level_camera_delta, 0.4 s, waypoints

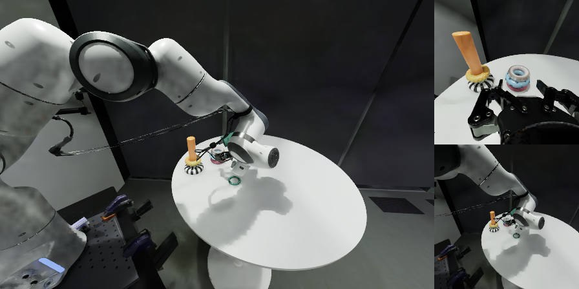R 22 423 667, -47 42 78, 85 0 52, 88. Camera 513, -1 49 87, 100 2 0

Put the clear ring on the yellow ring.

R508500506500499500500
